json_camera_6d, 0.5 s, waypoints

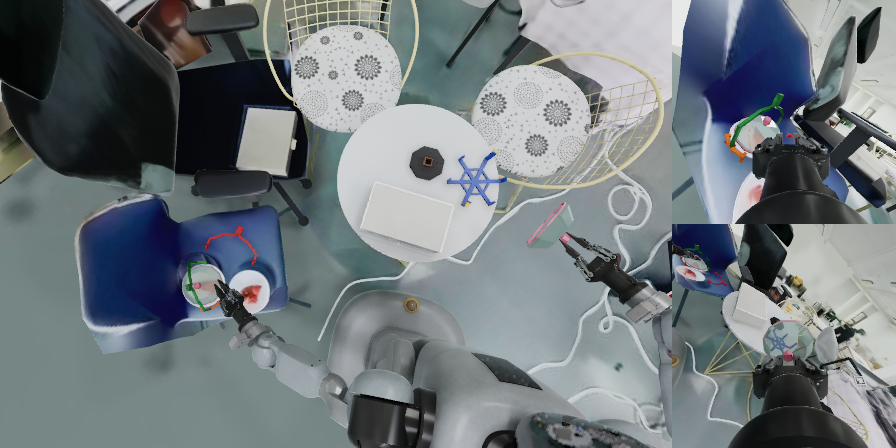R 594 38 944, -47 -66 59, 40 -75 -52, 24. L -406 207 1261, -65 -66 36, 54 -74 -40, 25. Camera 1141, 0 -12 -99
{"right": {"position": [0.594, 0.038, 0.944], "rotation": [-0.785, 0.012, -0.620, 0.401, -0.753, -0.522], "gripper": 0.024}, "left": {"position": [-0.406, 0.207, 1.261], "rotation": [-0.536, 0.065, -0.842, 0.536, -0.744, -0.399], "gripper": 0.025}}

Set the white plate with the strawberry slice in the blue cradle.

{"right": {"position": [0.594, 0.038, 0.944], "rotation": [-0.785, 0.012, -0.620, 0.401, -0.752, -0.522], "gripper": 0.000}, "left": {"position": [-0.369, 0.234, 1.271], "rotation": [-0.277, -0.447, -0.851, 0.784, -0.617, 0.069], "gripper": 0.020}}
